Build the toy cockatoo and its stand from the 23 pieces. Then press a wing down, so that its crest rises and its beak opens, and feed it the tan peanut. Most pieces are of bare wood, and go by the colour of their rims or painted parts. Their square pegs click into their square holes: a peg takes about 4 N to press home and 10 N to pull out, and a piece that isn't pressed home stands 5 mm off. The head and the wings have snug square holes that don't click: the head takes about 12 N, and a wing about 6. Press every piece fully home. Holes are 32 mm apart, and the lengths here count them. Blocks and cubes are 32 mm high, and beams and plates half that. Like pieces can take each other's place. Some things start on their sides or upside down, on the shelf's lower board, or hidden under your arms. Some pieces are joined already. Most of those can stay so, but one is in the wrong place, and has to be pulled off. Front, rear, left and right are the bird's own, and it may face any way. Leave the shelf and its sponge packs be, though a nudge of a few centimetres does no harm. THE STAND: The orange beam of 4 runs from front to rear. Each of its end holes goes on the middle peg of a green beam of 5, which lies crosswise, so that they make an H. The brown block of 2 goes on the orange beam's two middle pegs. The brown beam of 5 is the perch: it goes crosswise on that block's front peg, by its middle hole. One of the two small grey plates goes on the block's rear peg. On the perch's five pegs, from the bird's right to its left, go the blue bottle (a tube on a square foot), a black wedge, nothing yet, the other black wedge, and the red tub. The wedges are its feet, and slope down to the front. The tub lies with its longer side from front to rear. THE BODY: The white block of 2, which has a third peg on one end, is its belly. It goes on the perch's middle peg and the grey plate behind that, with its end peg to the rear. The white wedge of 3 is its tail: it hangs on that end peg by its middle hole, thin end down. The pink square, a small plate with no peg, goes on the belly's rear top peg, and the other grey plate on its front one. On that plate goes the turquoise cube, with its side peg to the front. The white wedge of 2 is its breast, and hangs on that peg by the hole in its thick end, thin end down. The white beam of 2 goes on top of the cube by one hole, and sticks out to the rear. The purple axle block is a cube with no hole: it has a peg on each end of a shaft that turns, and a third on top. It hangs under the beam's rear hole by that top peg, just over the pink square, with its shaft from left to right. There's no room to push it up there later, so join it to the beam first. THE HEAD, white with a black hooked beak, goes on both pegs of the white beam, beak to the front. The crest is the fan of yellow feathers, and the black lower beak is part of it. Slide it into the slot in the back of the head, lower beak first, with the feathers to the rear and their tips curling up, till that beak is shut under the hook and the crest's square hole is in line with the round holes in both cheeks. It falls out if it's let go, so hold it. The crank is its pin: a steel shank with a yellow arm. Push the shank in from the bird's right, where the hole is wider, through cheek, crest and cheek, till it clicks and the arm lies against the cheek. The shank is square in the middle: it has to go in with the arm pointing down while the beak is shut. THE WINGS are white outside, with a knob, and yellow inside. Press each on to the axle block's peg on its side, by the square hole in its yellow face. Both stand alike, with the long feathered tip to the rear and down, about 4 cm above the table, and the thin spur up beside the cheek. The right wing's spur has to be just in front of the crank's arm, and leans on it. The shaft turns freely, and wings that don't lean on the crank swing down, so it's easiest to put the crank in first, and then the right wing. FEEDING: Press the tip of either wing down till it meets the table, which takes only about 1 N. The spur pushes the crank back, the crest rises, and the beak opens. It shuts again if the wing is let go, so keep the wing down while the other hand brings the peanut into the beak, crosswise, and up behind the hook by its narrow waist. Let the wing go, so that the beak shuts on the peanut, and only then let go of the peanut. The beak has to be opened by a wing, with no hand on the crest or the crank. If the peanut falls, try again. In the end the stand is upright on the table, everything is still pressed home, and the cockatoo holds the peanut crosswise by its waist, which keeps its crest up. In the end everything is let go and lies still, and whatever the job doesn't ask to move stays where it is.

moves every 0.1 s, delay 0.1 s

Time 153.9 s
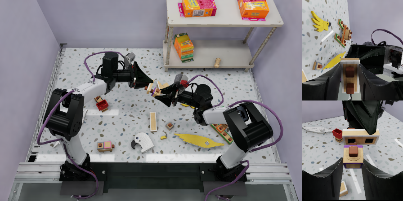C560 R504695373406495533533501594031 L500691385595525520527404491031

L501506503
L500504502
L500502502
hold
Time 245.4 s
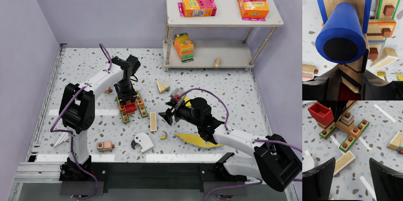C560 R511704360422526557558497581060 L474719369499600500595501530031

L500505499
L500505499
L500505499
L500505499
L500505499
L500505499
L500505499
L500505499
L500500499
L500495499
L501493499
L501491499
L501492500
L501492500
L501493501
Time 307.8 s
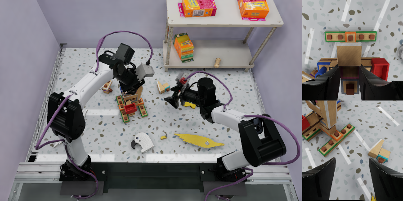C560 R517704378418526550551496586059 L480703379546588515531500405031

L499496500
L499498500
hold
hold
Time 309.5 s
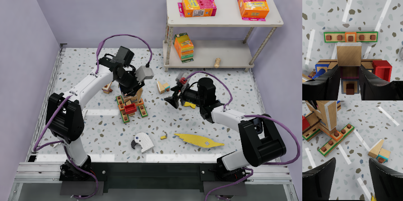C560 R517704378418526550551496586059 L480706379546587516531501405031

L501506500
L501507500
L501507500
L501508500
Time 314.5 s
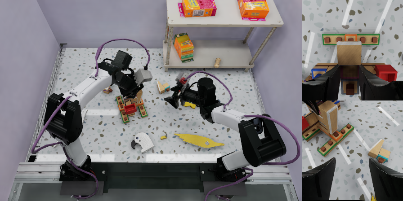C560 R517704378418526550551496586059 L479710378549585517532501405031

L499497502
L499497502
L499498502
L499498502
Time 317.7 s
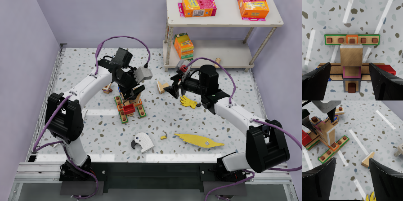C560 R516686383417525551550492586059 L479707380547587518533502405070

R474473499493480486500 L490465495498496501500
R468485498492476484500 L476467494498489502500
R467495493491473483500 L462473493497482502500
R478508484490478487500 L464487490496483502500
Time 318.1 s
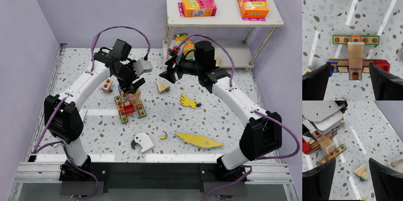C560 R508671390414532540538486591059 L478696381547586521535504406070

R478512481490477488500 L457488491497479501500
R477512479491476489500 L457489491499477500500
R470508481492472490500 L452492489499473500500
R467510479493469491500 L447495487499470500500
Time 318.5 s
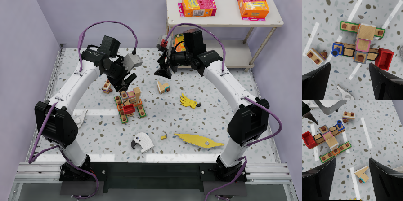C560 R501671392413544524519486597059 L467691381542586530551505414070

R469520471491468492500 L449497487500470499500
R471528466490468493500 L451499487500470498500
R475537462489471495500 L457501488501472498500
R478542461489473497500 L462502490502474498500
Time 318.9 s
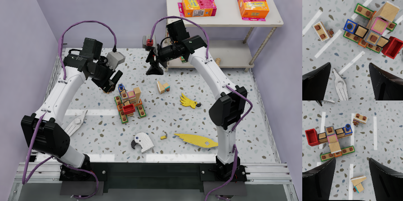C560 R491676392414551501493487599059 L453688378532585541573505431070

R483540463490477499500 L468503491502478498500
R485537469492482501500 L470504491502478498500
R485536473494486503500 L470504491502478498500
R486535475494488504500 L471504491502479498500
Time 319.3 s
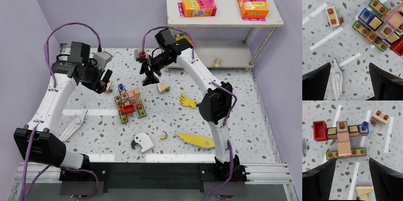C560 R486690386418555483476493597059 L443686375524584548585506448070

R485534479495491504500 L467504488503476498500
R485525484498492506500 L464504487504474497500
R485522486498494506500 L461505483505472497500
R487518487497495505500 L463505483505472497500
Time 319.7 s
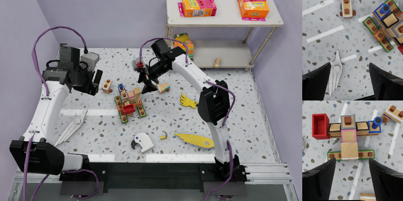C560 R484702383420555477470496595059 L434685372515582555594505467070

R489509488497495505500 L473506488504478498500
R489505487497496505500 L478507491504480498500
R491507486496496504500 L480509492503482498500
R492509484494496503500 L482510493502484498500
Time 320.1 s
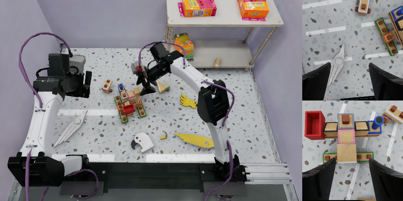C560 R483706383419555478469493595059 L427684368505580560599505486070

R492505484494496503500 L482508493503485498500
R493504485494496503500 L485508494503487498500
R494505484494496503500 L486510494503488498500
R495507483493497502500 L487509494502489499500
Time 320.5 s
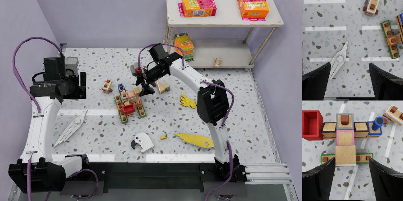C560 R481707383419554478469491595059 L423684366499578562600503498070

R495507482492497502500 L488509495502490499500
R495504483493497502500 L490509496502491499500
R495501484493497502500 L490510496501492499500
R496501484493497502500 L491510497501492499500
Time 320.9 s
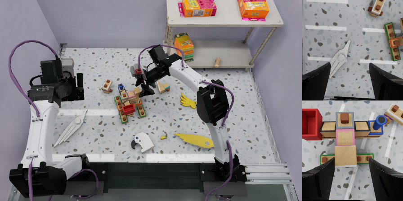C560 R481709383419554478469491595059 L421684364495577563600502505070

R497501483493497502500 L492509498501493499500
R497501483492497502500 L493510498501494499500
R497501483492497502500 L494510498501495499500
R496499483493497502500 L494509499501495500500
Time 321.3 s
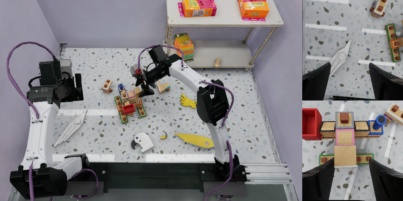C560 R481709383419554478469491595059 L420684363494577564600502508070

R496499483493497502500 L495509500501496500500
R497499483493497502500 L496509500501496500500
R497499483492496502500 L496509500501497500500
R497500483492496502500 L496510500501497500500
R497499483493496502500 L496510500500497500500
R497499483493497502500 L496510500500497500500
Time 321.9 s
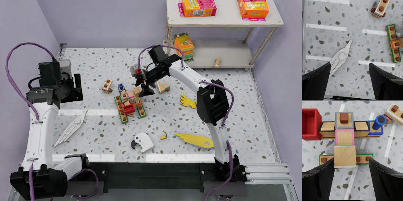C560 R481709383418554478469491595059 L419684363493576564600502509070

R497499483492497502500 L496509500500497500500
R497499483492497502500 L496509500500497500500
R497499483493496502500 L496509500500497500500
R497499483493496502500 L496509500500497500500
R497499483492496502500 L496509500500497500500
R497499483492497502500 L497508500500497500500
R497499483492497502500 L497505501
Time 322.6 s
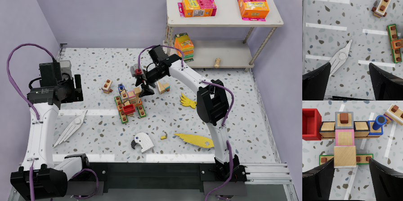C560 R481709383418554478469491595059 L419686363492577563599502510070

R497499483492496502500 L498501501
R497499483493496502500
R497499483493496502500
R497499483492497502500
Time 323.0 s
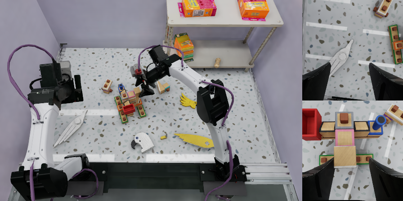C560 R481709383418554478469491595059 L419686363491577564599502511070

R497499483492497502500
R497499483493497502500
R497499483493496502500
R497499483493496502500
R497499483493496502500
R497499483492497502500
R491503482493496502500
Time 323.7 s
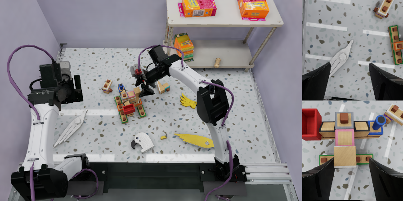C560 R481709383418554478469491595059 L418686363491576564599502512070

R486507482493496502500
R486508483494496502500
R486511484494497502500
R489512487494498501500
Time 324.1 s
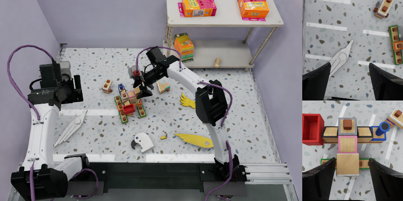C560 R478710381418553476467492594059 L418686363491576564599502512070

R491512488494498501500
R492510489495498501500
R492511488495498501500
R492511488495499501500
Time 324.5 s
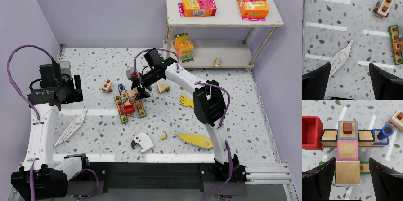C560 R476712380418552475466492594059 L418686363491576564599502512070

R491512488495499501500
R493510489495499501500
R495507491495499500500
R497505492495499500500
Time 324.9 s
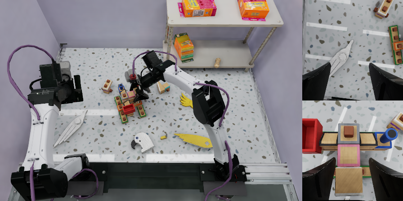C560 R474714379418552475466492594059 L418686363491576564599502512070

R499505492495499500500
R499504492495499500500
R499503492496499500500
R498503492496499500500
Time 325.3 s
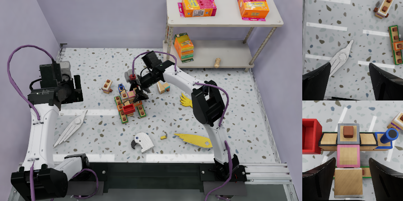C560 R474714379418552475467492594059 L418686363491576564599502512070

R499503492496499500500
R499503492496499500500
R499503492496499500500
R499503492496499500500
R499503492496499500500
R499503492496499500500
R499503492496498500500
R499502494497498501500
R499501496
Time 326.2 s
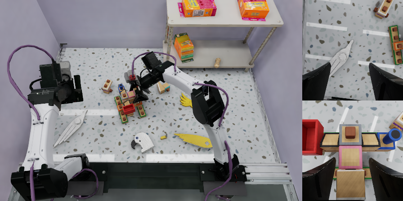C560 R474715378418551474466494594059 L418686363491576564599502512070

R500501497
R500501497
R500500497
R500500497
R500500498
R500500498
R500500498
R500500497
R500500497
R500500498
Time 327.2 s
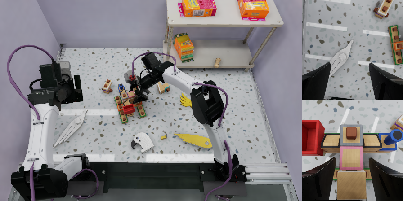C560 R474715378418551473466495594059 L418686363491576564599502512070

hold
R500500498499500500460
R500500498499500500460
R500500498499500500460
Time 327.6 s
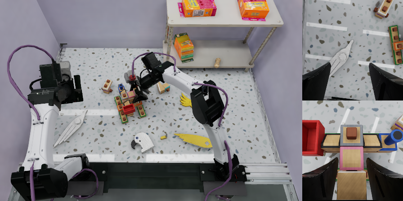C560 R474715378418550473466495594040 L418686363491576564599502512070

R500499499500500500469
R500499499500500500469
R500499499500500500469
hold
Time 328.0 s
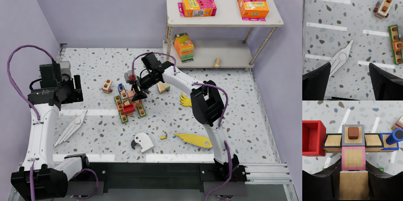C560 R474715378418550473466496594031 L418686363491576564599502512070

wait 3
R498480500501499503490
R496460500503499505490
R497443498502501502490
R499426496501504498490
R500428496502510493490
R503441494502514489490
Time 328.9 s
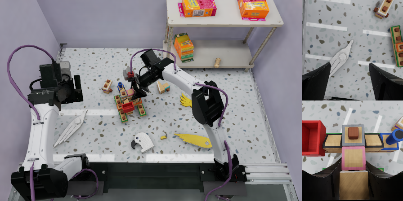C560 R473708377419552473467499594031 L418686363491576564599502512070

R509461492500519485490
R512469493500522483490
R512469498503525485490
R514469501505526486490
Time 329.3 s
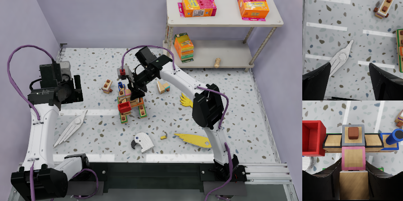C560 R473705373427565480481508598031 L418686363491576564599502512070

R515469502507527488490
R514470504508528489490
R514472506509529490490
R513472508510530492490
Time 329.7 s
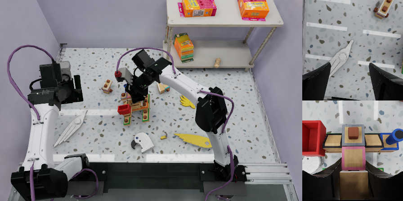C560 R477706370438578494504511599031 L418686363491576564599502512070

R513471511512531494490
R513469512513532496490
R512466514515533498490
R512467515516533499490
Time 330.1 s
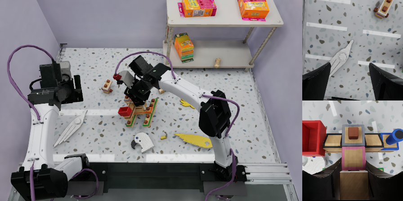C560 R481707367450586508528507596031 L418686363491576564599502512070

R512466516517534501490
R512465517518534502490
R512464518520534504490
R512462519521534505490
